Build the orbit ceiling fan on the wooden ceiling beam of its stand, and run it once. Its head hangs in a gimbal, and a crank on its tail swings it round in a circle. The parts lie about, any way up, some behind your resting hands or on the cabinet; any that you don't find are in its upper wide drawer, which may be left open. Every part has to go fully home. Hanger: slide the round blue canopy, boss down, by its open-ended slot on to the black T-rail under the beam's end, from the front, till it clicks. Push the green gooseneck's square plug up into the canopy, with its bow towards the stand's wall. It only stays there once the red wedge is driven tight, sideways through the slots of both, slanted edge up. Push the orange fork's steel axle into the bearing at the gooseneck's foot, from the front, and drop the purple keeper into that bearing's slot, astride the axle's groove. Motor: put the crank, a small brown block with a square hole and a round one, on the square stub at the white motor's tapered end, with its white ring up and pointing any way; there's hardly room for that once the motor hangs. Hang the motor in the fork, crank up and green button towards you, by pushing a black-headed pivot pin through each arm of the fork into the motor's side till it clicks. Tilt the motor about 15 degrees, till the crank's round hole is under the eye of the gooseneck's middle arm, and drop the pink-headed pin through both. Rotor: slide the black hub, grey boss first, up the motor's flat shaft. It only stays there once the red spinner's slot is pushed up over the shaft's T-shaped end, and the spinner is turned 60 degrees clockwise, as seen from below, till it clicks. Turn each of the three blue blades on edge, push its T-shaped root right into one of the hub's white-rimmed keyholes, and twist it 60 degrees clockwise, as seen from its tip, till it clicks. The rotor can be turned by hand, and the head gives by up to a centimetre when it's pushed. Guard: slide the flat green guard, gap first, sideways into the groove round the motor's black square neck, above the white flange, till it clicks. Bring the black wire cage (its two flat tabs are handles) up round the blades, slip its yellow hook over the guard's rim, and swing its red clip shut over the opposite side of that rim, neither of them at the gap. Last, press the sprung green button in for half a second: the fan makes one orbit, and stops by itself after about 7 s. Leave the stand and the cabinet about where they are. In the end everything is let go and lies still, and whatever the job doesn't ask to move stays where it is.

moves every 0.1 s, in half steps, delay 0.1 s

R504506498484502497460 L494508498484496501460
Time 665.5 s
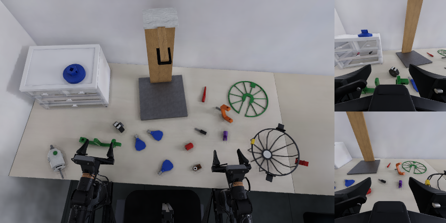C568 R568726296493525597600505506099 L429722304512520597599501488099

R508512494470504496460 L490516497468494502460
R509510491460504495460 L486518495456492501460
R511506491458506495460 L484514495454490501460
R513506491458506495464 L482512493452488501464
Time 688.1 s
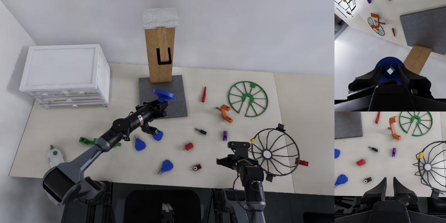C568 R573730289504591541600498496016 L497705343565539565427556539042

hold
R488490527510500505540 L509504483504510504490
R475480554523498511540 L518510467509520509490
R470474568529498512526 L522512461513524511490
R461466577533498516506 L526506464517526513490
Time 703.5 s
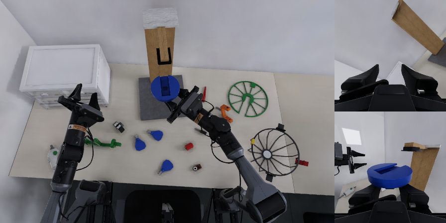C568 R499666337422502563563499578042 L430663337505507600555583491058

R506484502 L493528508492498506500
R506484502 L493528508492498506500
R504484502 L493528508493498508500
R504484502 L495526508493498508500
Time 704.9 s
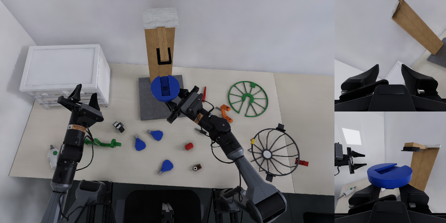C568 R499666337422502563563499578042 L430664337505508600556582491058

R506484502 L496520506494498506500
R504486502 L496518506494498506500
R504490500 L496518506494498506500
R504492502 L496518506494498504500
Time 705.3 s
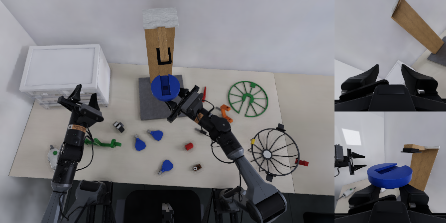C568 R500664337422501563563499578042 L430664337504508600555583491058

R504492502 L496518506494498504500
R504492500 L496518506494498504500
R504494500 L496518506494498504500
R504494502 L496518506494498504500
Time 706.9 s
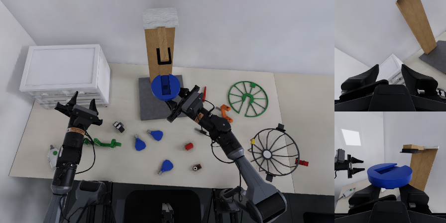C568 R500664337423501563563500577042 L425674335498522598575565487058

R502494498 L483574477470482462500
R502496498 L488576473469484460500
R500496498 L490576471469484460500
R500496498 L496576468469484460500
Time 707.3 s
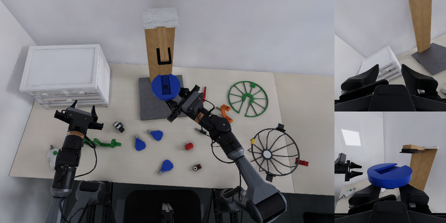C568 R500664337423501564564500577042 L422683330495536593589544487058

R500496498 L500574468469484460500
R500496498 L504570468472486464500
R500496498 L506562472474488468500
R500496498 L506554476478490473500
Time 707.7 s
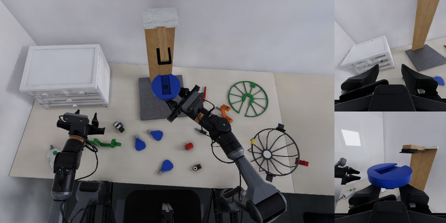C568 R500664337423501564564500577042 L423692324498550587598519491058

L503540484483494485500
R500496498 L501536486485496489500
R500496498 L501534486485496489500
L503534486485496489500
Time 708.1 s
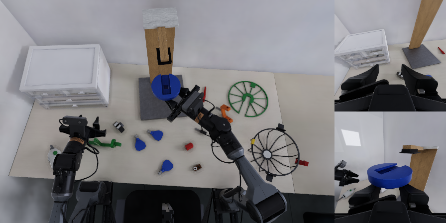C568 R500664337423500564564500577042 L424696322501555584599508494058

L505534486485496491500
L503534486487496491500
L503532488487496491500
L503530488488498493500
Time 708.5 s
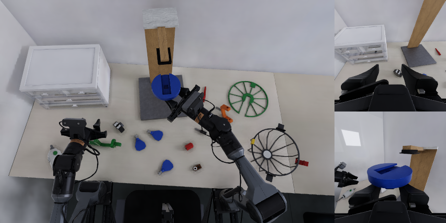C568 R500664337423500564564500577042 L425698320502558582600502496058

L501526492490498497500
L500522494492500500500
L498520496492500500500
L498518498492500502500
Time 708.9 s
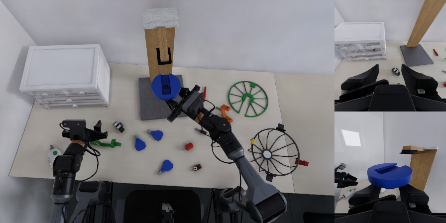C568 R500664337423500564564500577042 L426699319504559581600498497058

L498518498492502504500
L496516498494502504500
L496516498494502504500
L496516498494502504500
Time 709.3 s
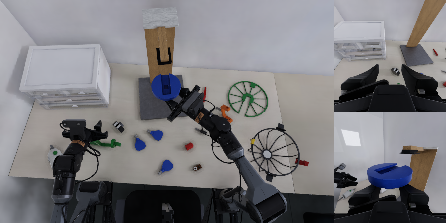C568 R500664337423500564564500577042 L426699319504559580600497497058

L498516498494502504500
L498516498494502504500
L498516498494502504500
L496516498494500504500
L496516498494500504500
L496516498494500504500
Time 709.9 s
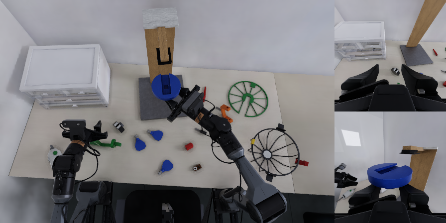C568 R500664337423500564564500577042 L426699319504559580600497497058

L496516498494502504500
L496516498494502504500
R502490502 L498516498494502506500
R502482506 L498516498494502506500
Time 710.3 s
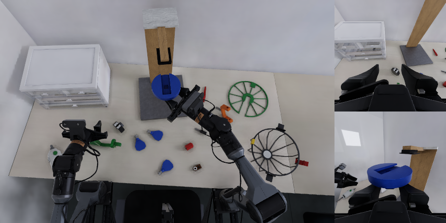C568 R500663337423500564564500577042 L426699319504559580600497497058

R502474508 L496516500494502504500
R503476512498500502490 L496516500494502504500
R505480516 L496516498494502504500
R503484518 L498516498494502504500
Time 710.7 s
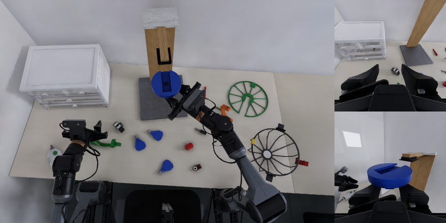C568 R500657338423498563563500577042 L426699319504559580600497497058

R501486518496500502490 L496516498494502504500
R499486516 L496516498494502504500
R499496512 L498516498494502504500
R499506510 L498516498494502504500
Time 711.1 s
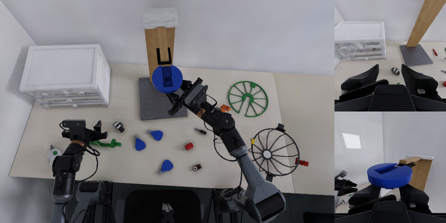C568 R501652339423497564564501577042 L426699319504559580600497497058

R499512508 L498516498494500504500
R499514508 L496516498494500506500
R499514508 L496516500494500504500
R499512508 L496516500494502504500
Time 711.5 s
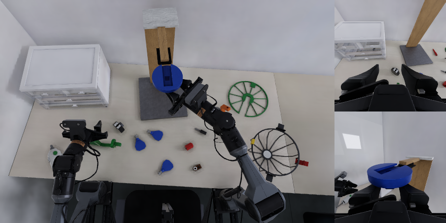C568 R501652339423497564564501577042 L426699319504559580600497497058

R499514508 L496516498494502504500
R499514508 L496516498494502504500
R499512510 L496516498494502504500
R499512508 L496516498494502506500
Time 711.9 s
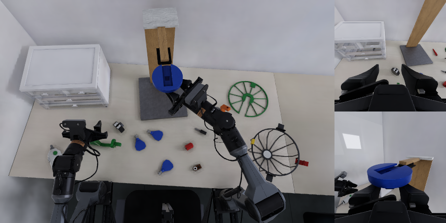C568 R501652339423497564564501577042 L426699319504559580600497497058

R499512508 L498516498494502506500
R499514508 L498516498494502504500
R499514508 L496516498494500504500
R499514508 L496516498494500504500
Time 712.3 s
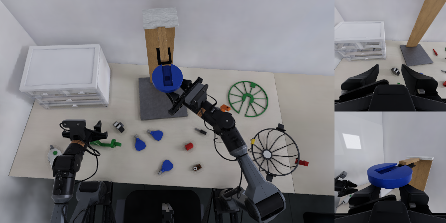C568 R501652339423497564564501577042 L426699319504559580600497497058

R497518512 L496516500494500504500
R497522514 L496516500494502504500
R497518512 L496516498494502506500
R499514510 L496516498494502506500
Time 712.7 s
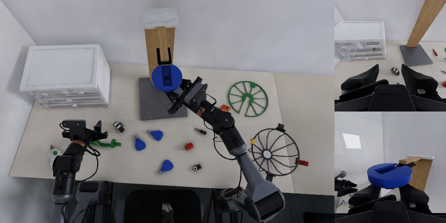C568 R500653340423497564564501577042 L426699319504559580600497497058

R500514508 L496516498494502504500
R500514506 L496516498494502504500
R500512506 L496516498494502506500
R498512506 L498516498494502506500
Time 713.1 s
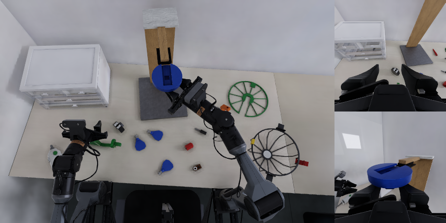C568 R500653340423497564564501577042 L426699319504559580600497497058

R498514506 L496516498494502504500
R498514506 L496516498494500504500
R498512504 L496516500494502504500
R498512504 L496516500494502506500
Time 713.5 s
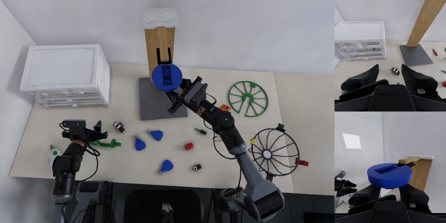C568 R500653340423497564564501577042 L426699319504559580600497497058

R498514506 L496516498494502506500
R498514504 L496516498494502504500
R498514504 L496516498494502506500
R498514504 L496516498494502506500
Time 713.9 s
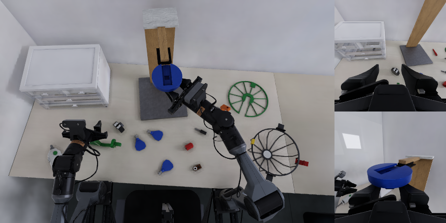C568 R500653340423497564564501577042 L426699319504559580600497497058

R498516504 L498516498494502504500
R498516504 L496516498494502504500
R498516504 L496516498494502506500
R498516504 L498516498494502506500
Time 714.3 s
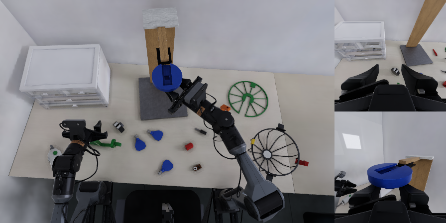C568 R500653340423497564564501577042 L426699319504559580600497497058

R498518504 L498516500494500504500
R498518504 L496516500494500504500
R498516504 L496516498494500504500
R498516504 L496516498494502504500
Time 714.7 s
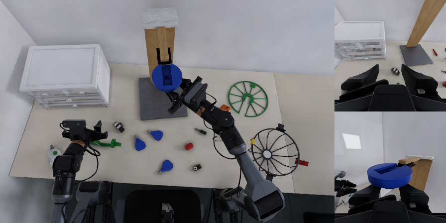C568 R500653340423497564564501577042 L426699319504559580600497497058

R498516504 L496516498494502504500
R498516504 L496516498494502506500
R498516504 L496516498494502504500
R498516504 L496516498494502504500
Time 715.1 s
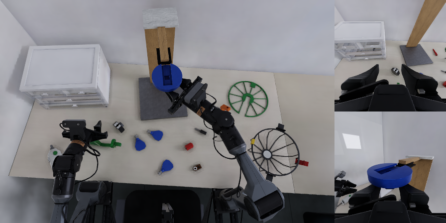C568 R500653340423497564564501577042 L426699319504559580600497497058

R498516504 L496516498494502506500
R498514504 L498516498494502506500
R500512504 L496516500494502504500
R500506502 L496516498494500504500
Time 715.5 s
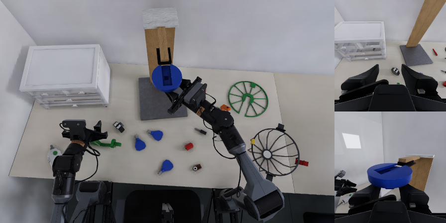C568 R500655341423498564563502577042 L426699319504559580600497497058

L496516498494500504500
L496516498494500504500
L496516498494502504500
R502496498 L496516500494502504500
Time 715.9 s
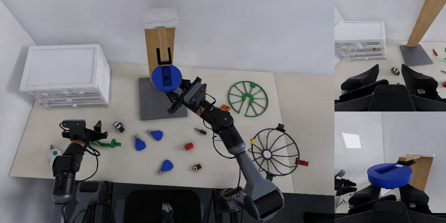C568 R500655341423498563563502577042 L426699319504559580600497497058

R502492498 L498516500494502506500
R502492498 L498516498494502506500
R502492498 L496516498494502504500
R502490498 L496516498494500504500
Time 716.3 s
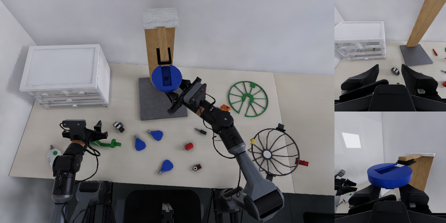C568 R500656341423499563563502577042 L426699319504559580600497497058

R502488498 L496516498494502504500
R502488498 L496516498494502504500
R502488498 L496516498494502506500
R502488496 L496516498494502506500
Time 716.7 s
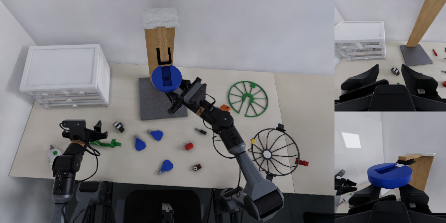C568 R500656341423499563563503577042 L426699319504559580600497497058

R502488496 L496516498494500504500
R502488498 L496516500494502504500
R502488498 L496516500494502504500
R502488496 L498516498494502506500
R502490498 L498516498494502506500
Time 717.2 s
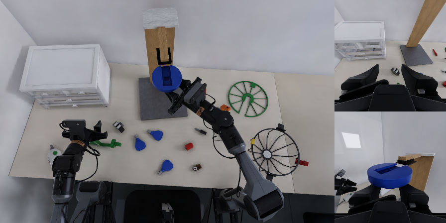C568 R500656341423499563563503577042 L426699319504559580600497497058

R502490498 L496516498494500504500
R502490496 L496516498494500504500
R502490496 L496516498494502504500
R500488500 L496516500494502504500
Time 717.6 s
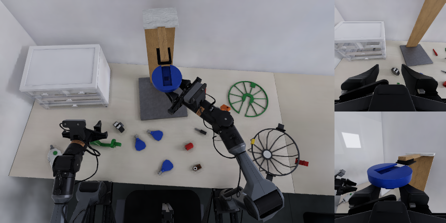C568 R500656341423499563563503577042 L426699319504559580600497497058

R500488504 L496516498494502506500
R500486508 L498516498494502504500
R501490510 L496516498494502504500
R497492512 L496516498494502504500
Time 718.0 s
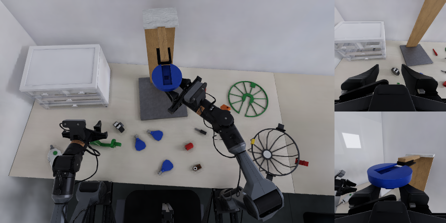C568 R500655341423498563563502577042 L426699319504559580600497497058

R497494516500502500490 L498516498494502504500
R499494514 L498516498494502504500
R501498512 L498516498494500504500
R503500514 L496516500494500506500
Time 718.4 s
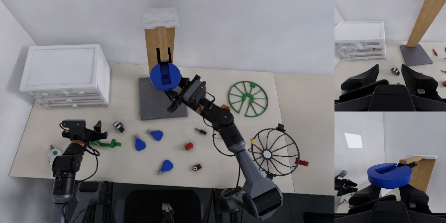C568 R499654341421498562562501579042 L426699319504559580600497497058

R503500514 L496516500494500504500
R503500514 L494516498494502504500
R503500514 L496516498494502504500
R503500514 L498516498494502506500
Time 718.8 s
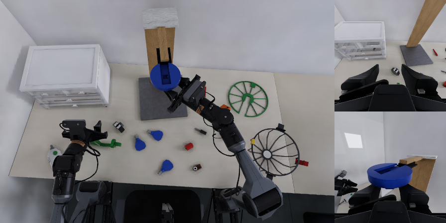C568 R499654341421498562562501579042 L426699319504559580600497497058

R503500512 L498516498494502504500
R503500512 L496516498494500504500
R503500512 L496516498494502506500
R503500512 L496516498494502504500
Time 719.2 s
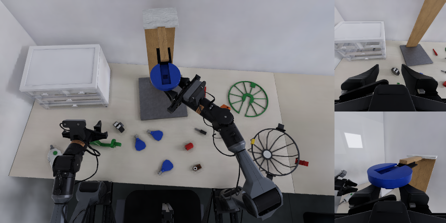C568 R499654341421498562562501579042 L426699319504559580600497497058

R503500512 L496516500494502504500
R503500512 L496516500494502504500
R503500512 L496516498494502504500
R502500506 L496516498494502504500
R502500502 L498516498494502504500
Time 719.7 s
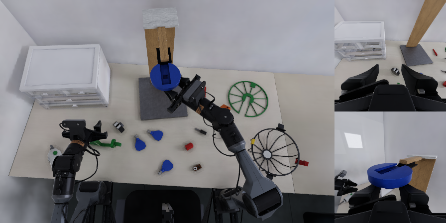C568 R499654341421498562562501579042 L426699319504559580600497497058

R502500496 L498516498494502504500
R503500492 L498516498494500504500
R505500486498502502490 L496516498494500506500
R507500478 L496516498494500504500
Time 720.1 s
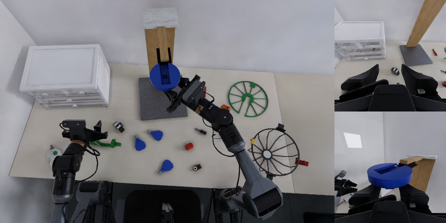C568 R499654341422499563563502578042 L426699319504559580600497497058

R504504474 L496516498494502504500
R504504470 L496516500494502504500
R502510474 L498516500494502504500
R501516480 L498516498494502504500
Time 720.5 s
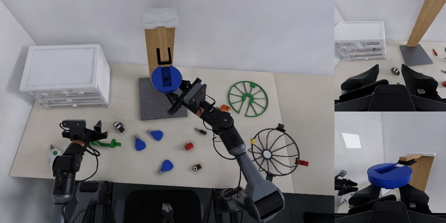C568 R500656340423499563563504577042 L426699319504559580600497497058

R499510484 L496516498494502504500
R499510484 L496516498494502506500
R499508484 L496516498494502506500
R499508482 L496516498494502504500
